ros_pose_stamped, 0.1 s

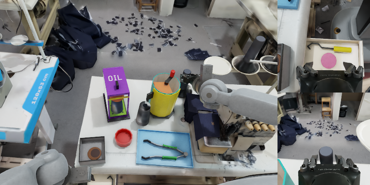R 703 -138 130, 83 0 -56, 0 -100 0, 50. L 217 292 -14, 2 -33 -94, -100 0 -2, 87. Camera 10 200 854, 62 -10 -78, -6 -99 8
right_pose: {position: {x: 0.7035, y: -0.1378, z: 0.1304}, orientation: {x: -0.883, y: -0.002, z: -0.470, w: 0.001}}
right_gripper: {position: 0.0501}
left_pose: {position: {x: 0.2169, y: 0.2921, z: -0.0142}, orientation: {x: 0.695, y: -0.699, z: 0.126, w: 0.109}}
left_gripper: {position: 0.0872}

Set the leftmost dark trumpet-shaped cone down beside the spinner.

right_pose: {position: {x: 0.7034, y: -0.1377, z: 0.1303}, orientation: {x: -0.882, y: -0.002, z: -0.471, w: 0.000}}
right_gripper: {position: 0.0091}
left_pose: {position: {x: 0.2158, y: 0.2973, z: -0.0249}, orientation: {x: 0.675, y: -0.721, z: 0.109, w: 0.113}}
left_gripper: {position: 0.0875}
